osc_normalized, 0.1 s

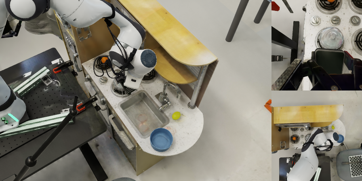R 536 -100 274, -7 48 -88, 100 8 -3, 60. Camera 191 -794 1363, 28 46 -84, 86 -51 0

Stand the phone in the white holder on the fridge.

[-0.027, 0.100, 0.099, 0.096, 0.007, -0.014, 0.54]
